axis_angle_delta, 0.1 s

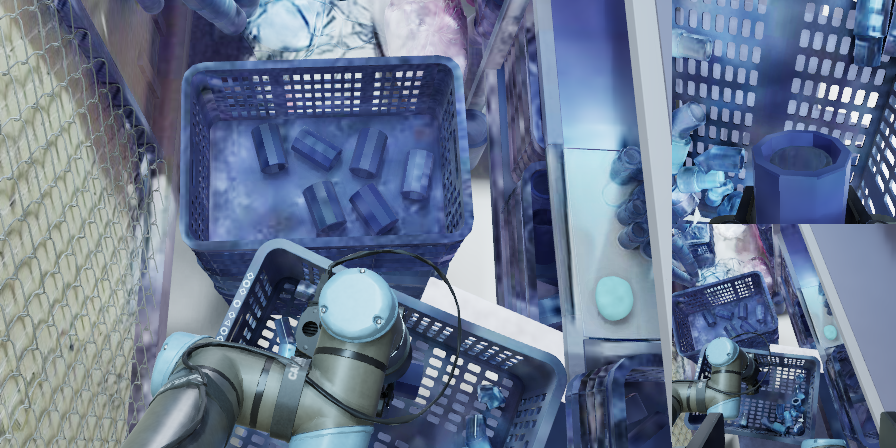R 262 -102 827, 46 -2 -89, -1 -100 2, 88. L 389 -2 93, -8 -18 -98, 100 2 -9, 51. Camera 278 42 1205, 25 7 -97, 26 -97 0

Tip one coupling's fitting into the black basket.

left position: -3.7 -3.6 -5.3; rotation: -0.83 0.00 0.56 7.0; gripper: 1.0
